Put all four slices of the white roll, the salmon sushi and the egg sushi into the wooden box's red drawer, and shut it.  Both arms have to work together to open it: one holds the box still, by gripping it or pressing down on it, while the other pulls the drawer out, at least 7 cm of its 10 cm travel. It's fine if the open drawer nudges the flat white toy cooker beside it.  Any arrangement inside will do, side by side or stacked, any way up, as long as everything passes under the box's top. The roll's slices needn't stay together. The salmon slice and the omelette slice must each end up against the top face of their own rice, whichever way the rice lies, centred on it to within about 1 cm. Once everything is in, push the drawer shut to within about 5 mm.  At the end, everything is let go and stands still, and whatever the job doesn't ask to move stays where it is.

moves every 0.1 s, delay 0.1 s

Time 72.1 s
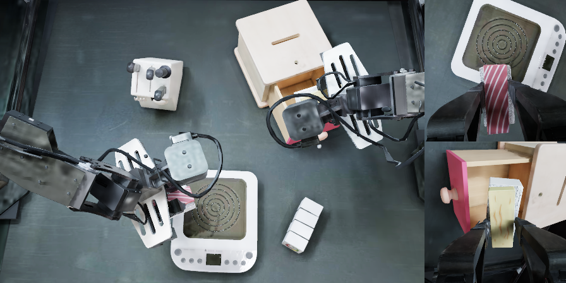C570 R547654324484590542462456581025 L487660282545589513536495407024

R501502503 L501499498
R500502503 L501498498
R500502503 L501498499
R500502503 L501498498
R500502503 L501498498
R501502503 L501498498
R500501502 L501498499
R500501502 L501498499
hold
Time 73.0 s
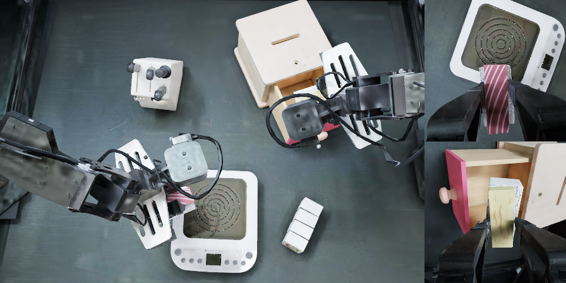C570 R547654325485589542462455581025 L487660281545589512535495407024

L501498499
hold
L501498500
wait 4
R501505504
R500510509
R499516513
R498521513
R496526514
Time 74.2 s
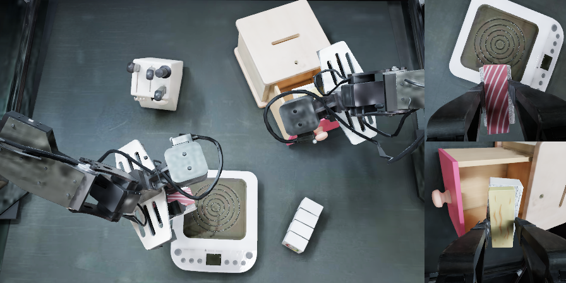C570 R547659329485589542463455581025 L487660281545589512535495407024

R495529514
R495529515
R496525513
R497521510
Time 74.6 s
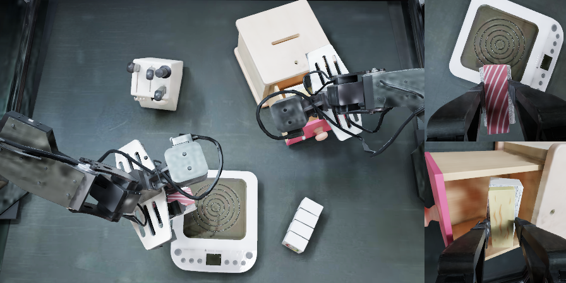C570 R545669334485589542462455581025 L487660281545588512535495407024

R497517507
R498514506
R499511505
R499509505
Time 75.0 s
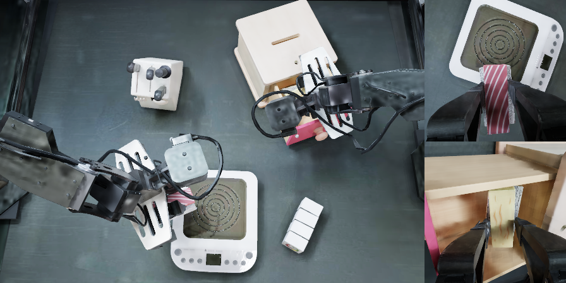C570 R544675336485589542462455581025 L487660281545588512535495407024

R499508504
R499508503
R499507503
R500504502
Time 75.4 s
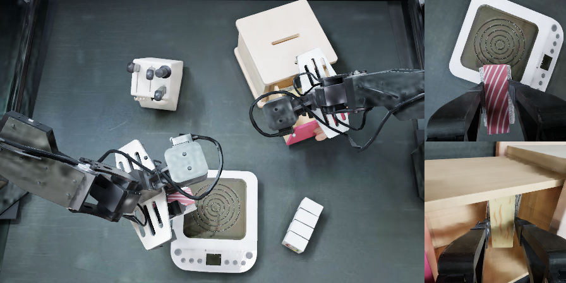C570 R544678338485589542462455581025 L487660281545588512535495407024

R501502501
hold
R500500499
R500500498
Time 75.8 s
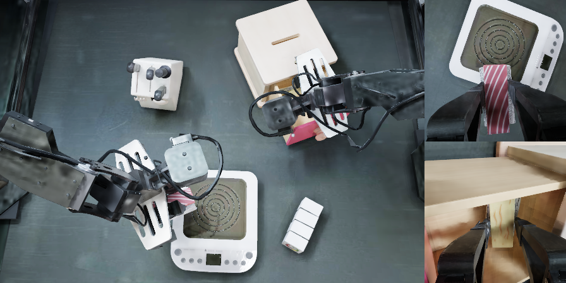C570 R544678338485589542462455581025 L487660281545588512535495407024

hold
hold
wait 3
R500499499500500500514
R500500499500500500507
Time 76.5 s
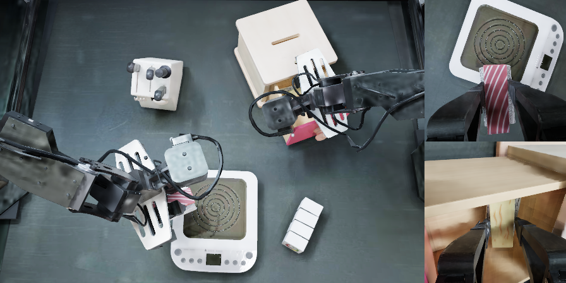C570 R544678338485589542462455581025 L487660281545588512535495407024

R499499499500500500505
hold
hold
R498499499
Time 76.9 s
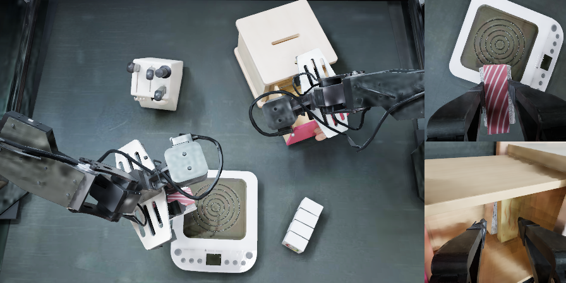C570 R544678338486589543462455581031 L487660281545588512535495407024

R498499499
R496481493500499502500
R495465487501499504500
R496455483501499504500
R499456482500499503500
R503460481 L520493515499500499490
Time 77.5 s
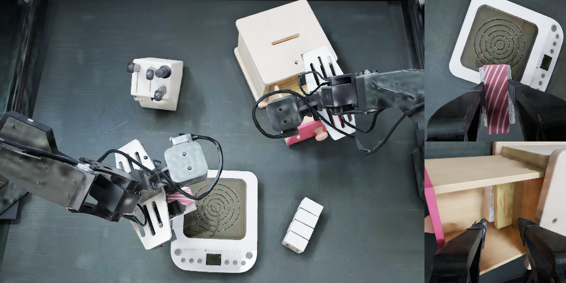C570 R544667333484589543463454581031 L487660281545588512535495407024

R504462480499498502500 L540485531498500497490
R511477469495493499528 L551484545497498496490
R518490459492488497528 L551488549497497497490
R522501448488483495517 L549490546497498498490
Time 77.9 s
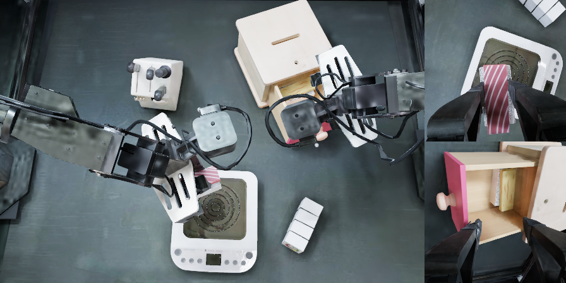C570 R548658323482591537457458580057 L502653293549586510533492406024

R524509441486480494500 L549491544497499498490
R513510437484478495500 L549491545497499498490
R503510434483477495500 L548491545496499499490
R489510435482477495500 L548491545496499499490
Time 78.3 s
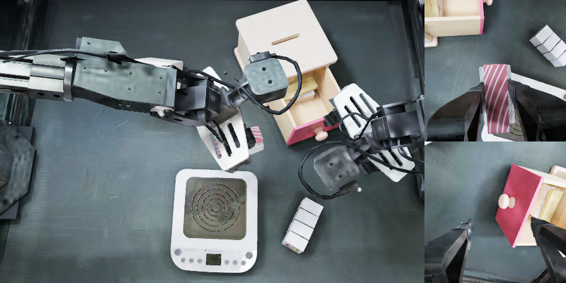C570 R553661301481597515435476572058 L519649308551585508532489406024

R479511436482478494500 L548490545496499498490
R467510440483479495500 L548489545496499497490
R461509442483479496500 L548489544496499497490
R471516459488485497500 L546496541497499498490
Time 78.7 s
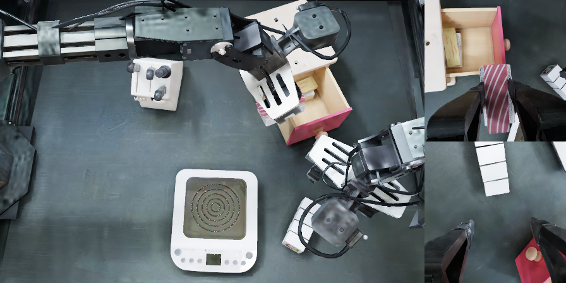C570 R545666280489599491416495554058 L536645323553584505532485406024

R485523474492492497500 L545502538497499498490
R492520486495496499500 L533510524
R492513490496497500500 L522514513
R496507494498498501500 L513512504
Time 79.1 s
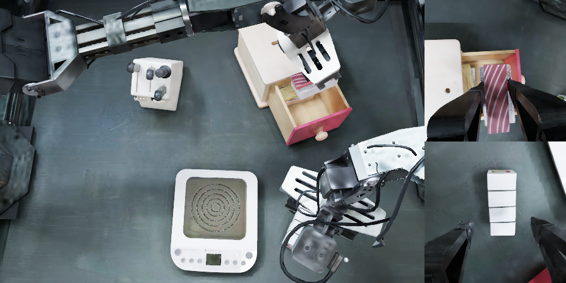C570 R541673274492598484412501548058 L549648333554584504533483407024

R498503497 L509507501
R498500499 L505502500
L503499500
L501501498499501500490
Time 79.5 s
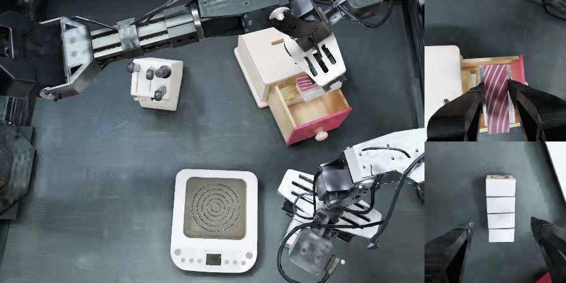C570 R541673273492598483412501548058 L550650333554584504533483407024

L500505496
L500505496
L500503497
hold
